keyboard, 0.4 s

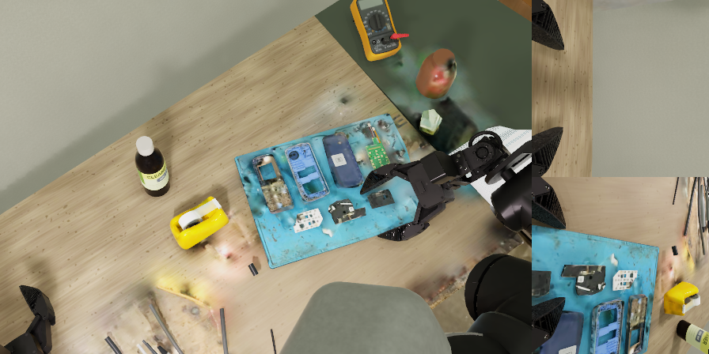R 200 969 378, -72 67 -17, -32 -11 94, 86. L -454 887 192, -59 30 75, 79 0 62, 92. Camera 975, 0 90 43, 100 0 0

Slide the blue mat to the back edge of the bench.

R> a7 w13 q1 x1
